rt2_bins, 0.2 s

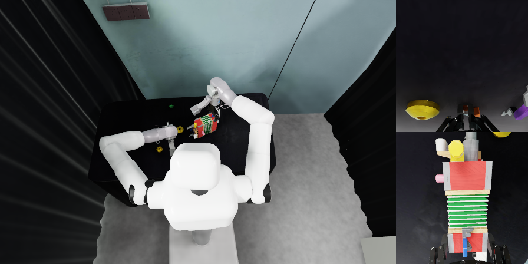R 536 -89 159, 0 0 -100, 88 48 0, 60. L 504 193 14, 49 12 -86, -23 97 0, 9. Camera -193 4 1278, 48 0 -88, 0 -100 0

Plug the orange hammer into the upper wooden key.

0 128 128 128 128 128 128 186 127 129 141 121 133 134 255
